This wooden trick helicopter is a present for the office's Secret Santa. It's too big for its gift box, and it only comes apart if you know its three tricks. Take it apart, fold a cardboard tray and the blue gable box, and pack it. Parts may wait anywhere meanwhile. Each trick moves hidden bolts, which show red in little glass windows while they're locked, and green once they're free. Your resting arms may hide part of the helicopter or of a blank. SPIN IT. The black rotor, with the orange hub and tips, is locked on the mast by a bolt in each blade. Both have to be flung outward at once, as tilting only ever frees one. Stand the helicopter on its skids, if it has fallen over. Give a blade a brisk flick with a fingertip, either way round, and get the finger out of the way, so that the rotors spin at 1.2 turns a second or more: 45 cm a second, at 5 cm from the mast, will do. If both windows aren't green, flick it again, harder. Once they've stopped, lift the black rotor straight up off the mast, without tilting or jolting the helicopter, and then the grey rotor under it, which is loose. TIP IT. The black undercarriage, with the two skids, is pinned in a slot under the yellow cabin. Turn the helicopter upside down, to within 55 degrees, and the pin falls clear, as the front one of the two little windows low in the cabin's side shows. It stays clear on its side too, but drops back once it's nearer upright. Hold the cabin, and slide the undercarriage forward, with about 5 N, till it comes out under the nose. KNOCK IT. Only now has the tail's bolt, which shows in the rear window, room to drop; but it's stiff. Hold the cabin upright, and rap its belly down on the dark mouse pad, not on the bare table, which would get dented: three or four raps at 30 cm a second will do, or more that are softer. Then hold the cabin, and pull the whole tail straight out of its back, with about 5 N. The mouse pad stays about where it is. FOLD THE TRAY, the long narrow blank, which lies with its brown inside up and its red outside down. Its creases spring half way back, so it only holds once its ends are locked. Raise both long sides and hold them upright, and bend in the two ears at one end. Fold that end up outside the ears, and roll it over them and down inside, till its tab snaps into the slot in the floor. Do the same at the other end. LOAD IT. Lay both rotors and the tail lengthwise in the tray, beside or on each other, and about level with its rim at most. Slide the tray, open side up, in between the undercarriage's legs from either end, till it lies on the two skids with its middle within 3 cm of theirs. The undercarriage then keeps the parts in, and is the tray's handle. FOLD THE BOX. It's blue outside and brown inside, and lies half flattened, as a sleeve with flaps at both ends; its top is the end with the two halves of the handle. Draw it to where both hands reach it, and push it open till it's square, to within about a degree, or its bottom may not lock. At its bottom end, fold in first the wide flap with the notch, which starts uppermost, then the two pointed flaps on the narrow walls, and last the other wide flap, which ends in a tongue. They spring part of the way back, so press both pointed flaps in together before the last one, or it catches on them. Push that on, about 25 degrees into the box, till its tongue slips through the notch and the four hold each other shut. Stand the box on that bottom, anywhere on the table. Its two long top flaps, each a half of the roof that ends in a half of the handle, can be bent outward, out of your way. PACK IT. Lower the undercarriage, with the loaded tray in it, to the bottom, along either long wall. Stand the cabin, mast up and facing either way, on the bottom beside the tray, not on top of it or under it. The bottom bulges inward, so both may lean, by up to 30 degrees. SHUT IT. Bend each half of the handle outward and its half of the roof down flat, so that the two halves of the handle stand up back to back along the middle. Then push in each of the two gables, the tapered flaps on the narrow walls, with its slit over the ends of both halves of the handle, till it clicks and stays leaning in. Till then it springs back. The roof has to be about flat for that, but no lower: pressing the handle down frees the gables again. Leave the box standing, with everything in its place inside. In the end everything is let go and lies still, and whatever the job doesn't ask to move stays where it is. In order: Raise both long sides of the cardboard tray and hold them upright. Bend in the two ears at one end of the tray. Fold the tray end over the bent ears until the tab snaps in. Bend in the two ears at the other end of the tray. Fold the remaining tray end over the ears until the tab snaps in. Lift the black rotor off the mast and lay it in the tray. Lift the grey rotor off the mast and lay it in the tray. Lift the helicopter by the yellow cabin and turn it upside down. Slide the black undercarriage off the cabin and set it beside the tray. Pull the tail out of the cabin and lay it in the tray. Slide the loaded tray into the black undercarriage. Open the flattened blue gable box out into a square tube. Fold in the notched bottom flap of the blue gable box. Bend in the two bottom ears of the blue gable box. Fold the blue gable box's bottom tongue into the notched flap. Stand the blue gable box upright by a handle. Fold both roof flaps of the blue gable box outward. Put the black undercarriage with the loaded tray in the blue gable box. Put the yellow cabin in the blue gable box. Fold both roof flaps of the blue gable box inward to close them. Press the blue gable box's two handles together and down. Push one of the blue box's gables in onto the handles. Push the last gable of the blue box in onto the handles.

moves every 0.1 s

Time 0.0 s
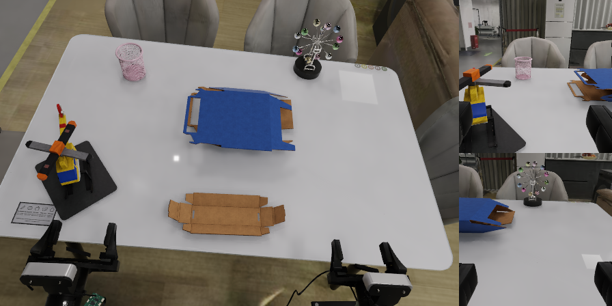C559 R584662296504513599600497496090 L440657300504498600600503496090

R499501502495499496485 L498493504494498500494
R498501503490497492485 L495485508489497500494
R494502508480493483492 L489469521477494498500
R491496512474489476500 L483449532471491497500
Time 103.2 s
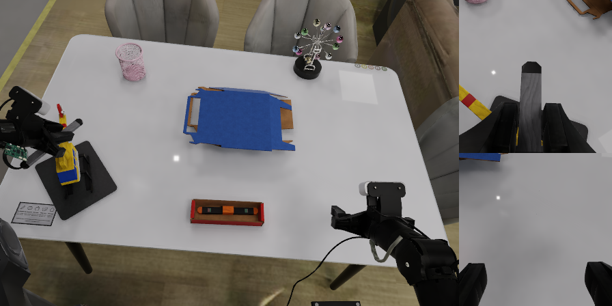C559 R582657313499578562600500501074 L415659356540573555581500441018

hold
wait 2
L511498503502501501500
L523497505503504502500
L548496509503510501500
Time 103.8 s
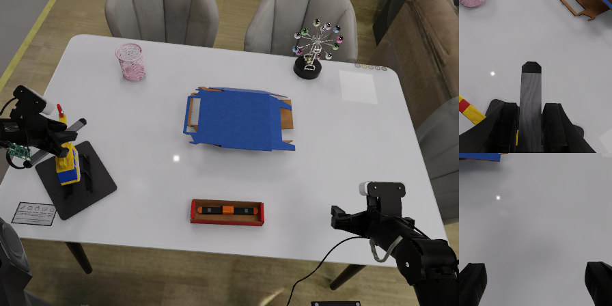C559 R582657313499578562600500501074 L419658356542573554579501438018

L567496512503515499500
L581496509503519497500
L586497505502520495500
L588500499502521495500
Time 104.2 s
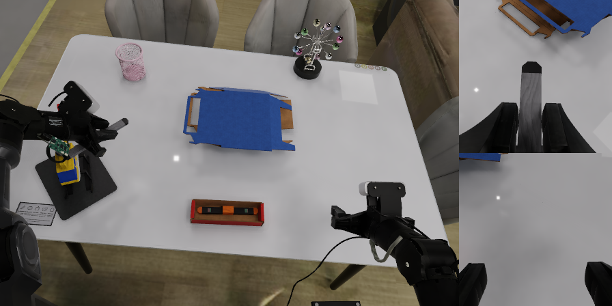C559 R582657313499578562600500501074 L444656357554571545563501422018

L588502494501521494500
L587507486500522494500
L586511481499523494500
L583517475499522494500
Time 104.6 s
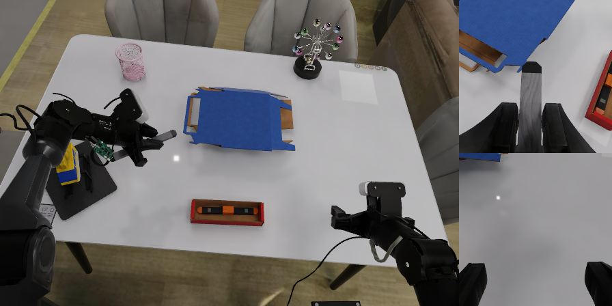C559 R582657313499578562600500501074 L472657351568568528541497409018

L581522471499521495500
L577529465499520495500
L574533461499519496500
L569536456498519496500
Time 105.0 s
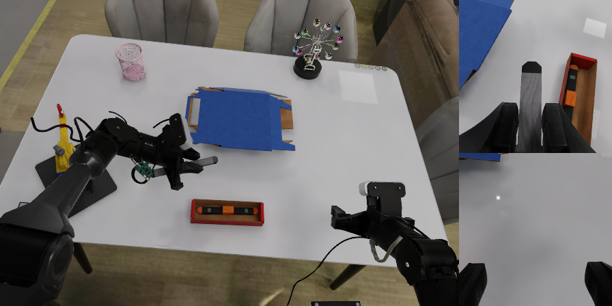C559 R582657313499578562600500501074 L496665339575565512519496402018

L565537453498518497500
L554534456498516498500
L545531459498514498500
L531524469498510498500
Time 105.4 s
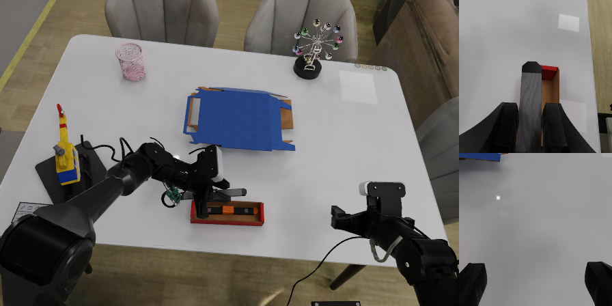C559 R582657313499578562600500501074 L513674325577564498502495400018

L522519476498507499500
L512512485498504499500
L506509490498503500500
L503507492498502500500
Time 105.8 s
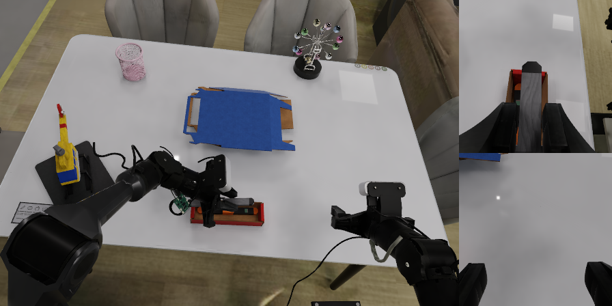C559 R582657313499578562600500501074 L516676322577563496498496400018

L502507493497502500500
L502506493497502500500
L502506493497502500500
L502506493497502499500
L502506493497502499500
L502506492497502500500
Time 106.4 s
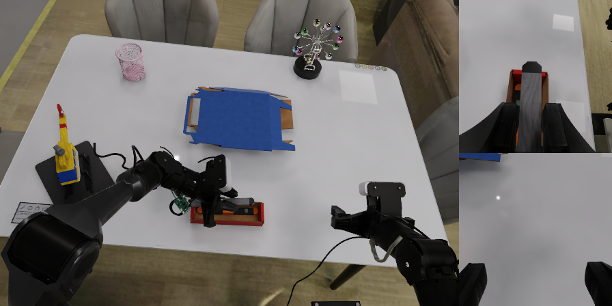C559 R582657313499578562600500501074 L516677322577563496499496400018

L501506492497502500500
L501506492497502500500
L501506492498502500500
L501506492498502500500
L501506493497502500500
L502505493498503500500
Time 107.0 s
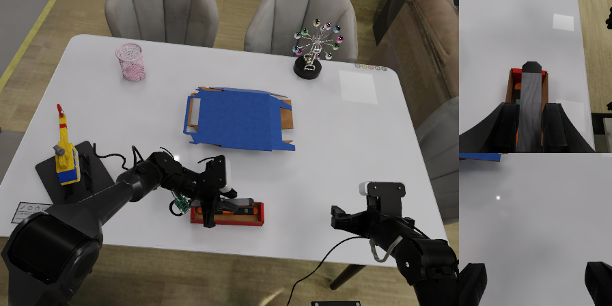C559 R582657313499578562600500501074 L516677322577563496499496400018

L502504493498503500500
L502504493498502500500
L502504493498502499500
L502504493498503500500
L502505493498503500500
L502504493497502500500
L502504493498502500500
L502504493498503500500
L502505493498503500500
L502504493498503500500
L509513492498503499500
L516521491498503499500
L521528490498503500500
L522531490498503500500
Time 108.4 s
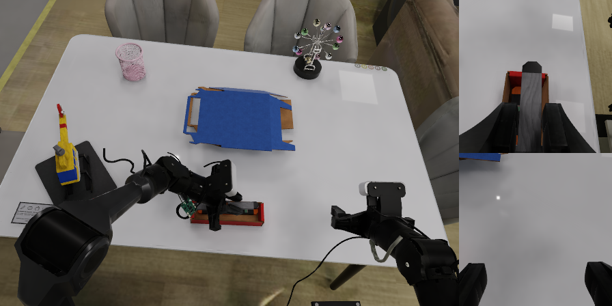C559 R582657313499578562600500501074 L521682321577563496498496400018

L516529490498503500500
L511526491498503499500
L503520491498503499500
L498516491498503499500
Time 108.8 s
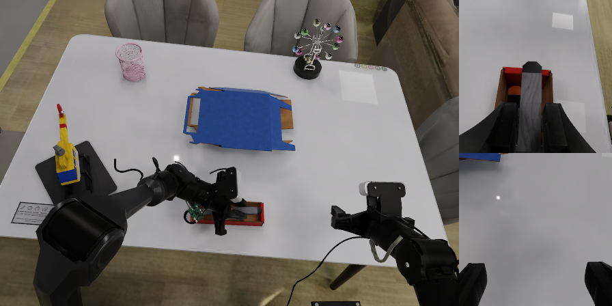C559 R582657313499578562600500501074 L523689321577563496498496400018

L494510490498503500500
L491506491498503500500
L493504491498503499500
L496503492498503499500
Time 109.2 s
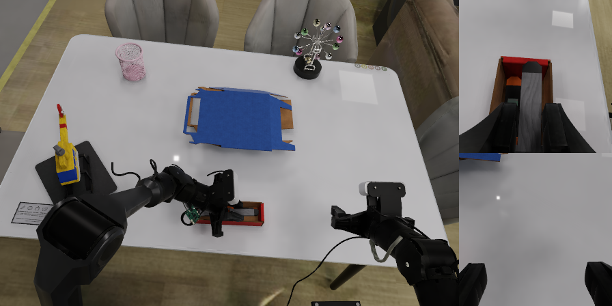C559 R582657313499578562600500501074 L521691321577564496498496400018

L499501491498503499500
L500500490498503499500
L500500490498503499500
L500500491498503499500
L500500491498503499500
L500500491498503499500
L500500491498503499500
L500500491498503499500
L500500491498503499500
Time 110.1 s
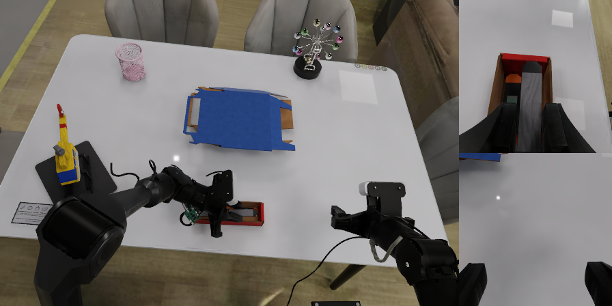C559 R582657313499578562600500501074 L521692320577564495498495400018

L500499493498503499500
L500499495
L500499497
hold
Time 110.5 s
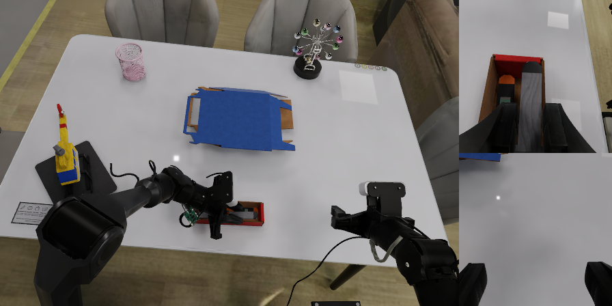C559 R582657313499578562600500501074 L521691319577563493496493400018

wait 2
L500500501
L500500503
L500500503
L501500504
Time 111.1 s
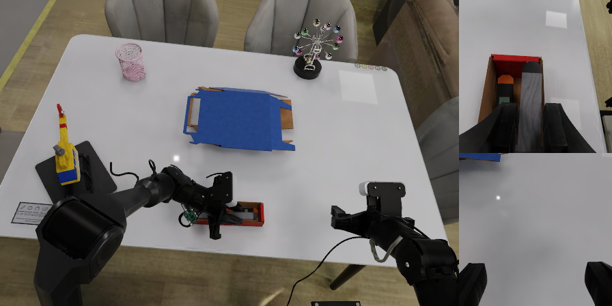C559 R582657313499578562600500501074 L521691319577563492495494400018

L501500503
L501500503
L501500503
L501500503
L501500503
L501500503
L501500503
L501501503
L500501502
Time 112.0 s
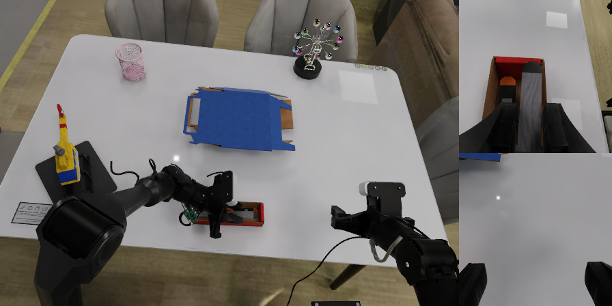C559 R582657313499578562600500501074 L521691319577563492494494400018

hold
hold
hold
L501501500500499500540
L501501500500499500540
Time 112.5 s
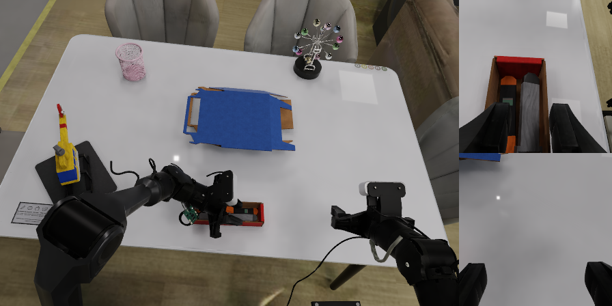C559 R582657313499578562600500501074 L521691319577563492494494400039

L500501500500500500535
L500501501500499500515
L500501501500499500505
hold
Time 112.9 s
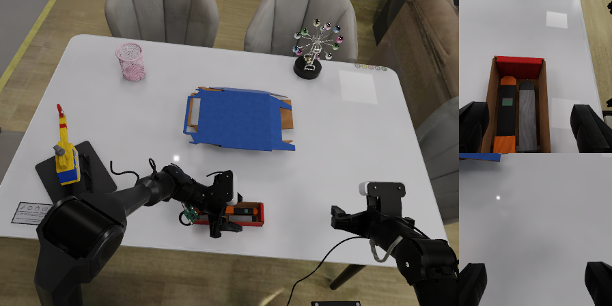C559 R582657313499578562600500501074 L521691319577563492495494400064

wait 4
L499481501
L498462500
L484449507497493504500
L470444513495488507500
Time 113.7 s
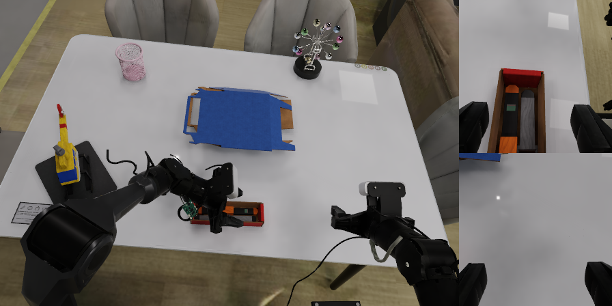C559 R582657313499578562600500501074 L519681321576564494499492400064

L450449521492479512500
L438454526490472515500
L430458528490467515500
L427461529491464515500
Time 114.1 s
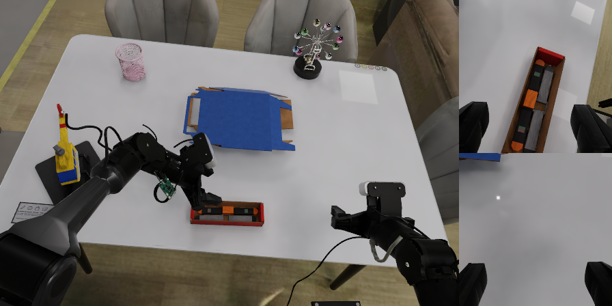C559 R582657313499578562600500501074 L501665328566575506528483406064

L423466529493461514500
L421470528495459514500
L417478527497457513500
L415484526499456512500
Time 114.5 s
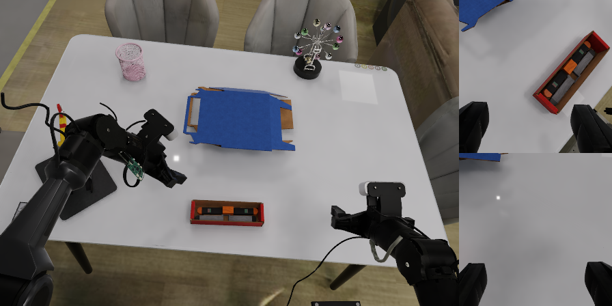C559 R582657313499578562600500501074 L479657334550585519562480424064

L412492523502454511500
L410498521504453511500
L410507516506453510500
L409514514508453510500
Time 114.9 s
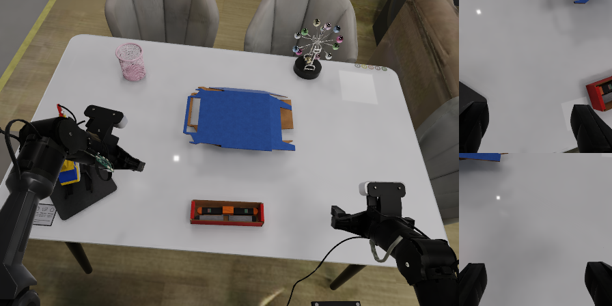C559 R582657313499578562600500501074 L450657337524591535594487469064

L410520511511455510500
L412521508513457511500
L422519507514463511500
L432515506515468511500
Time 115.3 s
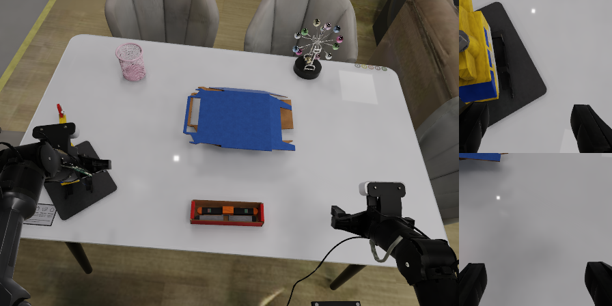C559 R582657313499578562600500501074 L427666335499590543599494515064

L448508508514478510500
L460502510513485509500
L473496513511493508500
L481493514509497508500
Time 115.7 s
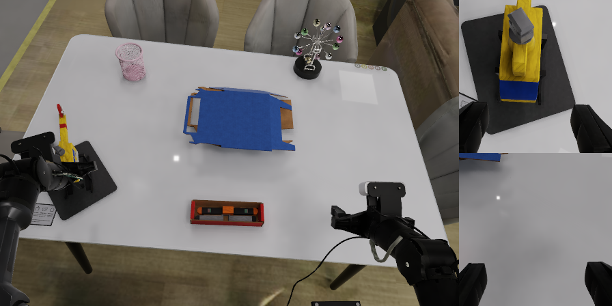C559 R582657313499578562600500501074 L418670333489588546594495533064

L485491515508500508500
L487491515508501508500
L487491515508502508500
L488491516508502508500
L488491516508502508500
L488491515508502508500
L487491515508502508500
L488491515508502508500
L488492515508502508500
L488492516508502508500
L488492516508502508500
L488492516508502508500
L488492515507502508500
L488491515507502508500
L487492515507502508500
L488492515508502508500
L488492515508502508500
L488492516507502508500
L488491516507502508500
L488491515508502508500
L487491515508502508500
L487491516508502508500
L488492516507502508500
L486495518508502508500
L483498521508502508500
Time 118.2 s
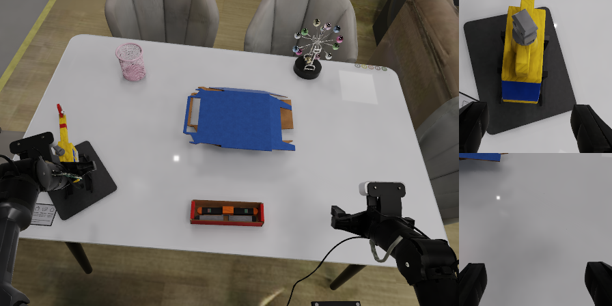C559 R582657313499578562600500501074 L418670334488588546594495533064

L480503527508503508500
L477510531507503508500
L478513533507503508500
L479511533508503508500
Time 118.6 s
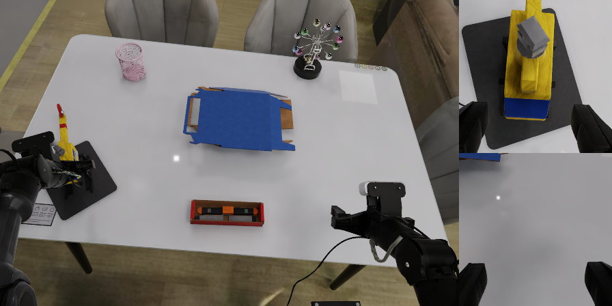C559 R582657313499578562600500501074 L415675337488588545594496533064

L481508532508502508500
L483507530508502508500
L485501526509502507500
L487495522509502508500
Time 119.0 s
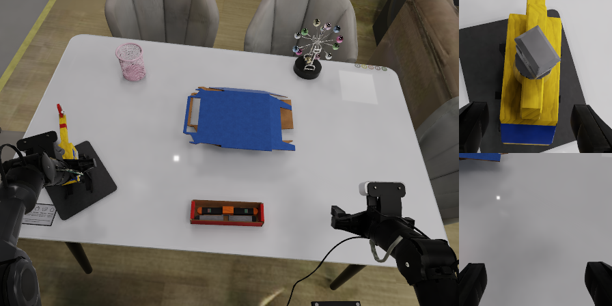C559 R582657313499578562600500501074 L413681341488588545594496533064

L488491520509503508500
L488491518508502508500
L488491518508503508500
L488491518508502508500
L488491518508502508500
L488491518508503508500
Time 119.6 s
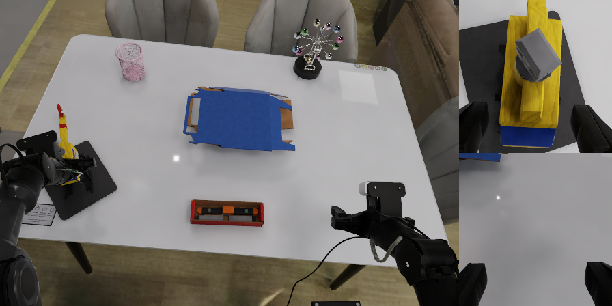C559 R582657313499578562600500501074 L413681341488588545594496533064

L487490518508502508500
L487490518508503508500
L488490518508503508500
L488491517508503508500
L488491517508503508500
L489491517508503508500
L489491517508503508500
L489491517508502507500
L488491517508502507500
L488491517508502508500
L489491517508503508500
L489491517508503508500
L488491517508503508500
L488491517508502508500
L488491517508502508500
L489491517508502508500
L488491517508502507500
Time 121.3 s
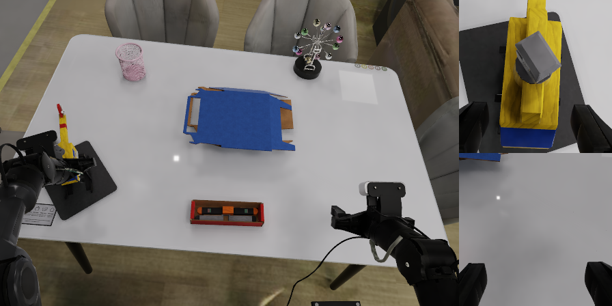C559 R582657313499578562600500501074 L413681341488588545594496533064

L487490519508502507500
L486489521508503508500
L487489521508503508500
L487490519508503508500
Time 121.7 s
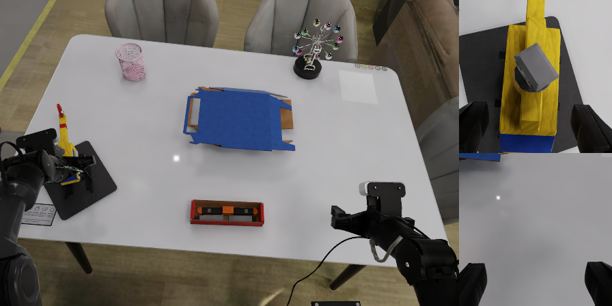C559 R582657313499578562600500501074 L413680342488588546594496533064

L488491517507502507500
L488492516507502507500
L489492516507502507500
L489492515507503507500
L489492515507502507500
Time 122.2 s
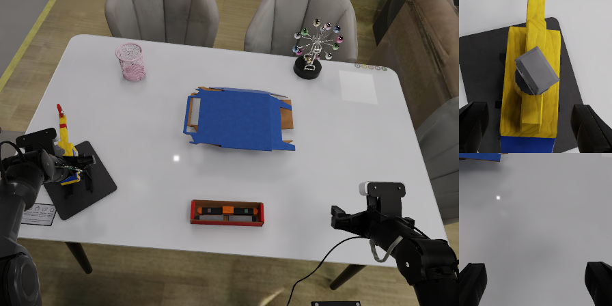C559 R582657313499578562600500501074 L412680343488588546594496533064

L489492515507502507500
L489492516507502507500
L489492516507502507500
L489492515507502507500
L489491515507502507500
L489491516507503508500
L489491516507503508500
L489491515507502507500
L488491515507502507500
L488491515507502507500
L489491516507502508500
L489491516507502507500
L489491516507502507500
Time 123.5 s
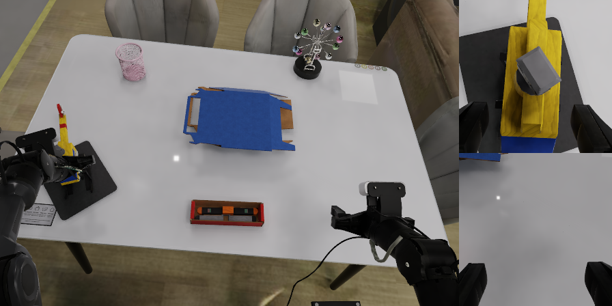C559 R582657313499578562600500501074 L412680343488588546594496533064

L489491515507503507500
L489492515507503508500
L489492515507503508500
L489492515507502507500
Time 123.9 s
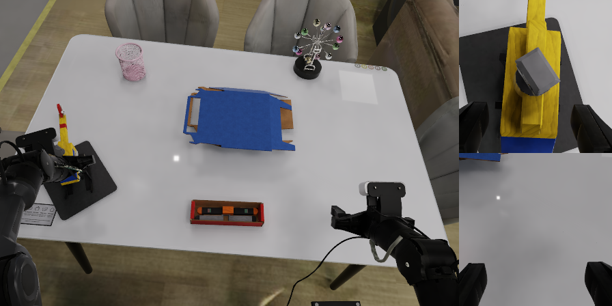C559 R582657313499578562600500501074 L412680343488588546594496533064

L489492515507502507500
R500500500500500500510 L489492515507502507460
R500500500500500500510 L489492515507502507460
R500500500500500500506 L489492515507503508460
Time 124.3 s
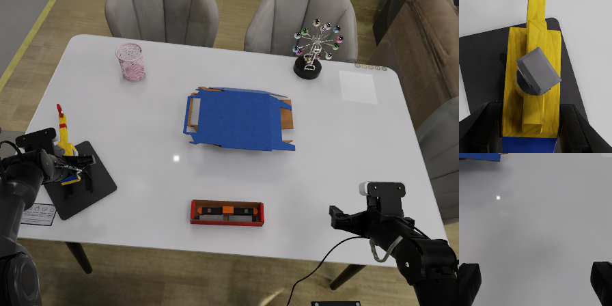C559 R582657313499578562600500501084 L412680343488588546594496533040

L489492515507503508460
L489492515507502507460
L489492515507502507460
L489492515507502507490
L489492515507502507490
L489492515507502507490
L489492515507503508490
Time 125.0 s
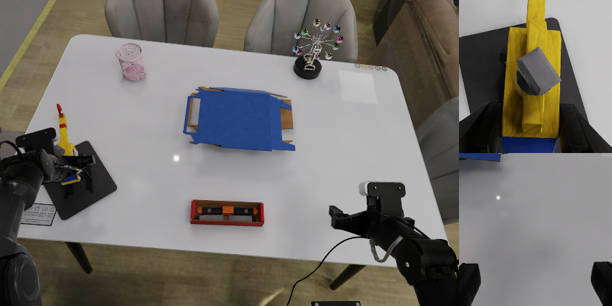C559 R582657313499578562600500501084 L412680343488588546594496533040

L490471515507503507490
L492451514507503507490
L496442521510508510490
L500439528513514514490
